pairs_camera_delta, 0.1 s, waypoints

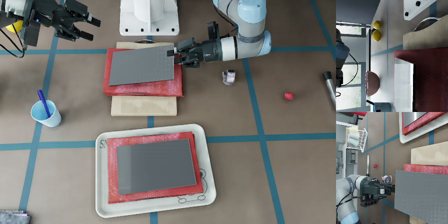R -218 -241 703, 83 21 51, -55 35 76, 66. L 12 -193 836, -97 10 23, 25 40 88, 45. Camera 799, 5 -41 -91

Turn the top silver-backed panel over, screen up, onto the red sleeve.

R: position x=-15 y=+16 z=+36 rotation rx=-0.1 ry=-14.3 rz=+7.0 grip=-1 | L: position x=-5 y=+12 z=+27 rotation rx=+0.0 ry=+16.3 rz=-7.5 grip=+15
